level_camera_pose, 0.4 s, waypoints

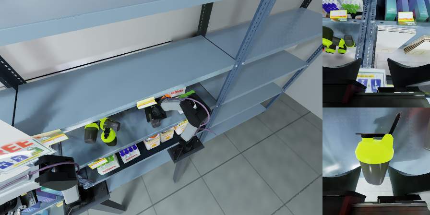R -51 893 578, -25 90 35, 94 14 30, 87. L -592 706 122, -16 89 43, -89 6 -46, 87. Camera 933, 0 79 61, 100 0 0
R487723395475590535594514530087 L352676280484589543411506454087

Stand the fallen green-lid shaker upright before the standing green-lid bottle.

R488724394476591535595513530083
